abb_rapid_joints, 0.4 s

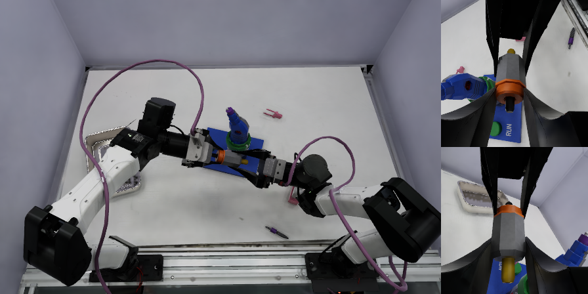R joints 37 82 22 74 -42 -24, 235 -1 216, 18 97 17, 81 -24 53, 38. L joints -26 75 61 -30 61 63, 237 45 238, -7 -94 -32, -91 19 -36, 34. Camera -155 47 969, 50 -1 -87, -1 -100 1
T_ROB_R: MoveAbsJ [36.7,82.0,21.8,74.0,-41.8,-24.1], vmax, fine, tool0;
T_ROB_R: g_MoveTo 37.9;
T_ROB_L: MoveAbsJ [-26.4,74.5,61.0,-29.8,60.5,63.0], vmax, fine, tool0;
T_ROB_L: g_MoveTo 33.9;

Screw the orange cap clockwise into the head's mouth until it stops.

T_ROB_R: MoveAbsJ [36.6,82.2,21.9,74.2,-41.7,-22.1], vmax, fine, tool0;
T_ROB_R: g_MoveTo 0.0;
T_ROB_L: MoveAbsJ [-27.1,73.4,59.2,-29.4,60.4,75.0], vmax, fine, tool0;
T_ROB_L: g_MoveTo 0.0;
